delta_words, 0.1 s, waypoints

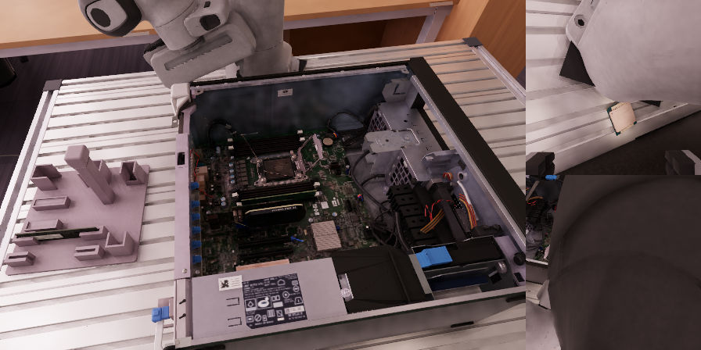R -89 422 540, 42 90 -7, 91 -42 1, 78. Camera 510, -1 81 59, 100 1 0

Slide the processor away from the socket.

R right 30 down 37 near 7 tipaway 3 cw 2 tipright 6
